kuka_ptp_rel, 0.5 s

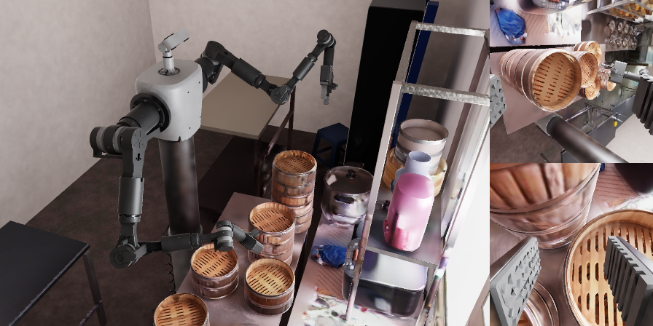R joints -80 56 69 -102 60 69 -42, 474 -245 237, 27 55 -79, 89 -45 0, 40. L joints -155 -96 65 -86 -28 141 -16, 591 404 637, 12 -66 -74, -5 -75 66, 80. Camera 877 -1473 1540, -29 77 -56, 94 35 0

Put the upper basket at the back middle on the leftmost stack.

R: PTP_REL {A1 -1.73, A2 0.81, A3 -0.39, A4 0.88, A5 -1.37, A6 -2.45, A7 -0.34}
R: GRIP(34.5)
